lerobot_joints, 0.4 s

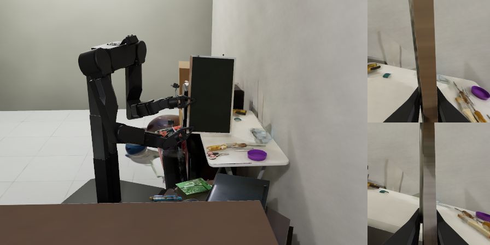R joints -16 1 69 -60 -17 -37 -47, 393 111 167, 74 49 45, 43 -87 24, 18. L joints -2 1 -38 110 -15 63 -16, 384 150 318, 89 45 8, 43 -88 20, 19. Camera 1000 -1660 884, -33 88 -34, 94 35 0
{"right_j1.pos": -16.2, "right_j2.pos": 0.8, "right_j3.pos": 69.0, "right_j4.pos": -60.0, "right_j5.pos": -17.3, "right_j6.pos": -37.3, "right_j7.pos": -47.2, "right_grip.pos": 18, "left_j1.pos": -1.5, "left_j2.pos": 1.0, "left_j3.pos": -38.0, "left_j4.pos": 109.9, "left_j5.pos": -14.8, "left_j6.pos": 62.6, "left_j7.pos": -15.8, "left_grip.pos": 19}

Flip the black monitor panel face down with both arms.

{"right_j1.pos": -15.9, "right_j2.pos": -2.0, "right_j3.pos": 66.0, "right_j4.pos": -56.8, "right_j5.pos": -23.5, "right_j6.pos": -28.4, "right_j7.pos": -53.6, "right_grip.pos": 0, "left_j1.pos": 0.4, "left_j2.pos": 3.8, "left_j3.pos": -38.7, "left_j4.pos": 103.0, "left_j5.pos": -29.4, "left_j6.pos": 65.0, "left_j7.pos": -24.7, "left_grip.pos": 0}
